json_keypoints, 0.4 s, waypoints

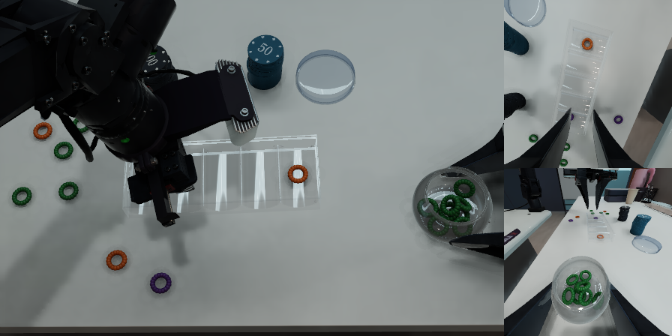R 291 -156 25, 1 94 -35, 100 -1 0, 74. L 318 116 69, 5 -25 -97, -97 -25 1, 33. Camera 5 3 685, 45 6 -89, 0 -100 -7
{"right": {"points": [290.5, -268.3, 67.2, 244.4, -155.6, 25.1, 338.0, -156.1, 25.2]}, "left": {"points": [312.1, 146.3, 185.2, 292.8, 109.6, 69.5, 344.1, 122.7, 68.9]}}

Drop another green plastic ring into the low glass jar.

{"right": {"points": [290.5, -268.4, 66.9, 264.8, -155.9, 24.8, 317.5, -156.2, 24.9]}, "left": {"points": [328.0, 243.2, 169.5, 301.4, 236.3, 49.7, 352.8, 249.6, 49.3]}}
